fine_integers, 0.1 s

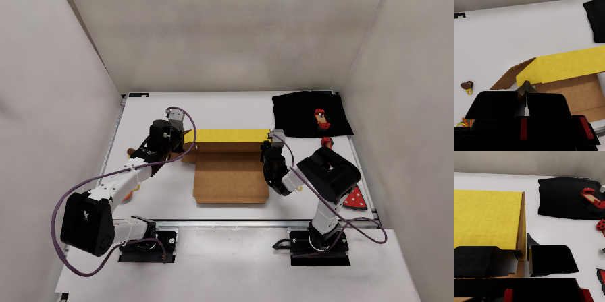R 375 -151 78, 98 0 -21, 0 -100 0, 8. L 349 202 165, 84 -17 -51, -19 -98 1, 0. Camera -209 2 946, 54 2 -84, 1 -100 -2
37516,-15110,7823,24406,39,19741,824,34883,20240,16463,26353,-2500,14922,0

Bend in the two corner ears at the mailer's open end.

37508,-15111,7807,24422,26,19726,0,34939,19261,14162,26290,-2657,15083,0
